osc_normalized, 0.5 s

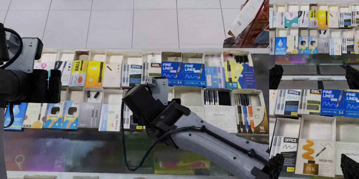R 321 5 115, 62 1 -78, 3 -100 1, 85. L 271 273 327, 49 1 -87, -1 -100 -2, 94. Camera -16 19 846, 47 6 -88, 3 -100 -5

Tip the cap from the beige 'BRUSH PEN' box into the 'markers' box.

[0.014, 0.086, -0.088, 0.003, -0.009, 0.012, -0.79, 0.000, 0.000, 0.000, 0.000, 0.000, 0.000, -1.00]
